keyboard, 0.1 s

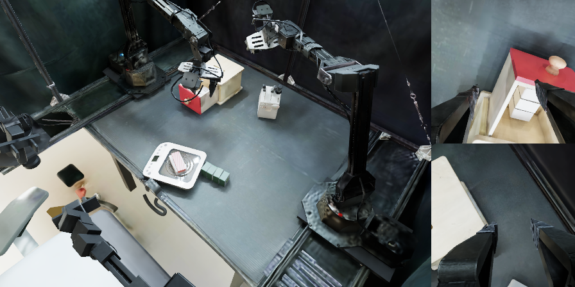R 165 602 965, -23 73 65, 94 -1 34, 31. L -41 672 789, -1 100 -1, -95 0 30, 52. Camera 794, 1 77 63, 100 -1 0

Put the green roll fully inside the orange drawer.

L> d5 f4 s27 k1 q7 z2
